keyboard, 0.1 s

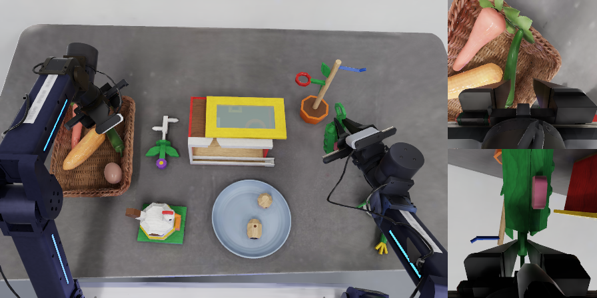R 294 677 394, -33 21 92, -91 17 -37, 13. L -269 769 455, 6 97 21, 75 -19 63, 33. Camera 865, 4 90 43, 100 -4 0

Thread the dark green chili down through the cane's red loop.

R> d16 f1 w21 i2 e6 j2 x13 L> a4 f2 w4 k2 e2 j1
